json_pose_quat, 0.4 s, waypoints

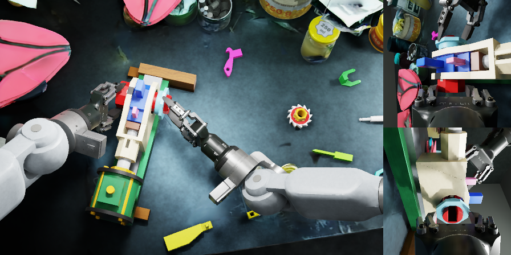R 518 -10 120, 83 55 0, 0 0 100, 68. L 561 81 126, 50 -53 -69, -64 32 -70, 56. Camera 91 33 1278, 30 -7 -95, -23 -97 0
{"right": {"position": [0.518, -0.010, 0.120], "rotation": [0.333, 0.335, 0.624, 0.622], "gripper": 0.068}, "left": {"position": [0.561, 0.081, 0.126], "rotation": [0.098, -0.441, 0.806, -0.382], "gripper": 0.056}}

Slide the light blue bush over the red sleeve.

{"right": {"position": [0.522, -0.003, 0.120], "rotation": [0.332, 0.337, 0.622, 0.623], "gripper": 0.026}, "left": {"position": [0.559, 0.079, 0.125], "rotation": [0.096, -0.441, 0.807, -0.381], "gripper": 0.015}}
